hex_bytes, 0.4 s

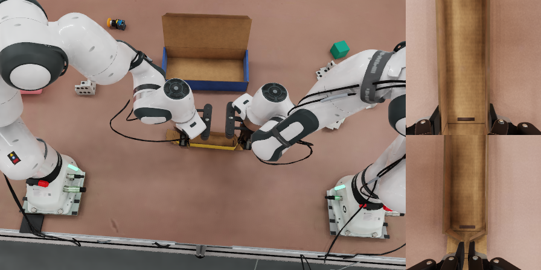R 160 1133 466, -14 99 1, 6 0 100, 10. L -39 1145 482, 7 100 0, -10 1 -100, 56. Camera 1166, 1 92 39, 100 -2 0

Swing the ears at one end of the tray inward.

804800802800800800E287F78077FC8008008005F1
